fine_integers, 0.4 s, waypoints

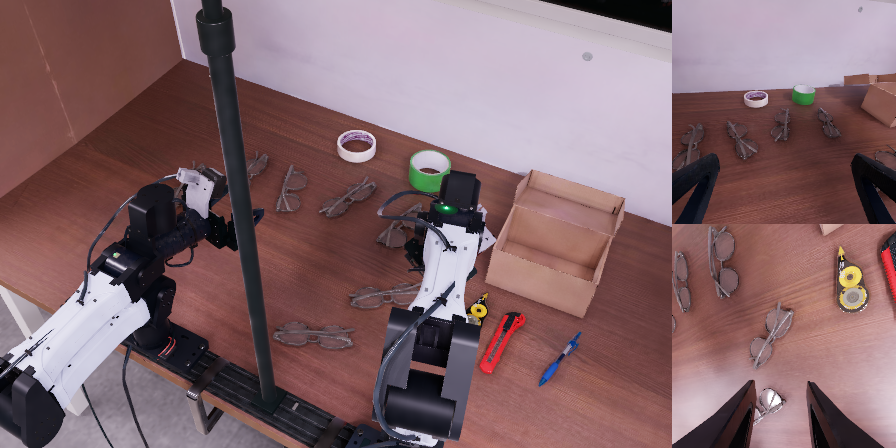R 263 -153 177, 39 25 -89, -30 -88 -38, 37. L 231 207 188, 96 -24 -14, -24 -97 7, 94. Camera -430 -374 1021, 60 35 -72, 50 -87 0
26264,-15335,17684,-27167,5319,-4991,3655,23128,20731,18763,22158,-1987,19115,9380

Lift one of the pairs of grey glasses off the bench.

29743,-10004,15520,-26857,9665,1095,3556,23128,20731,18766,22157,-1987,19117,9380
